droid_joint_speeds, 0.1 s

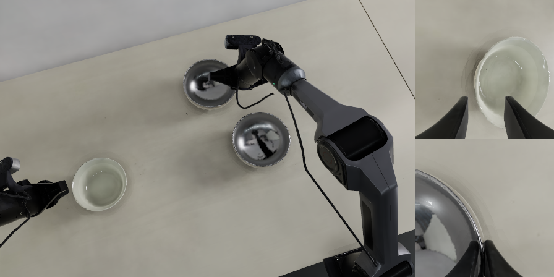R joints 12 132 -102 4 46 22, 513 -190 51, 31 12 -94, -22 -95 -20, 5. L joints 15 100 -59 -40 51 38, 356 278 110, 27 -43 -86, -3 -90 44, 30. Camera 110 16 884, 32 -10 -94, -31 -95 0

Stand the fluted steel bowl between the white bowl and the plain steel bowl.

[0.07, -0.11, 0.08, -0.03, 0.03, 0.10, 1.00, 0.00, 0.00, 0.00, 0.00, 0.00, 0.00, 0.70]
